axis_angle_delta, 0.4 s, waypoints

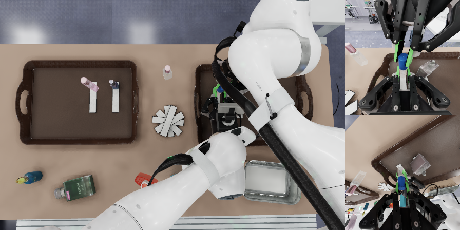R 631 -164 103, -30 17 -94, -50 -87 0, 24. L 625 -163 43, 91 0 -42, 0 -100 0, 25. Camera 465 13 854, 10 -3 -99, 0 -100 3

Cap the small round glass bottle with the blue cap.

right position: 0.1 0.0 -1.4; rotation: -0.49 -0.78 0.38 0.2; gripper: 0.0
left position: 0.0 0.0 0.0; rotation: 0.97 -0.16 0.16 0.1; gripper: 0.0
